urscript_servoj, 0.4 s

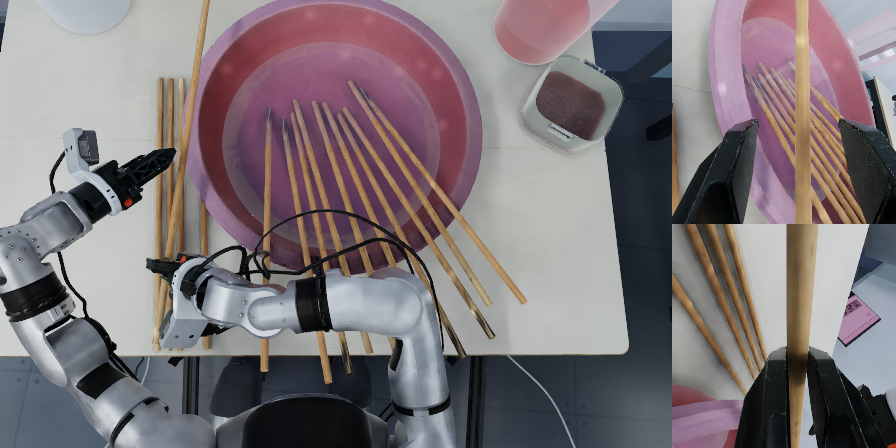R joints -121 -13 85 0 9 22 42, 240 195 183, 31 61 -73, 1 76 64, 9. L joints -64 62 -1 42 -101 78 2, 391 205 214, 69 -61 -38, -14 -63 76, 46. Camera 155 4 859, 21 -7 -97, -1 -100 7
servoj([-2.1141, -0.2262, 1.4749, 0.0061, 0.1583, 0.3823, 0.7348]) # right
rq_move(227) # right
servoj([-1.1221, 1.0856, -0.0146, 0.7248, -1.7715, 1.3601, 0.0367]) # left
rq_move(112) # left

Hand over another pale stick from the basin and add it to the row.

rq_move(255) # right
servoj([-1.1893, 0.9583, -0.0814, 0.7395, -1.6799, 1.2537, 0.0305]) # left
